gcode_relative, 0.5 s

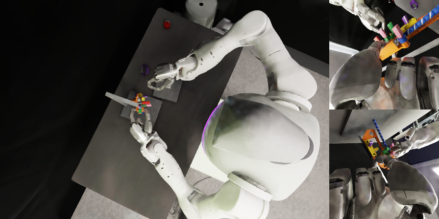R 491 -41 166, 25 77 -58, -96 14 -22, 0, tips -43 -84 191, -43 -87 190, -29 -70 100, -9 -76 95, 8 -85 85. L 490 86 185, 32 -93 -20, 94 33 -3, 32, tips -47 77 195, -46 119 195, -23 78 97, -4 79 90, 17 85 83. Camera 347 107 1089, 4 -9 -100, -90 -44 0

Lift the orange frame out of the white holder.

T1 G91 G1 X-2.3 Y-9.5 Z0.9
T2 G91 G1 X0.0 Y0.0 Z0.0 A0.0 B0.0 C0.0 S0.0
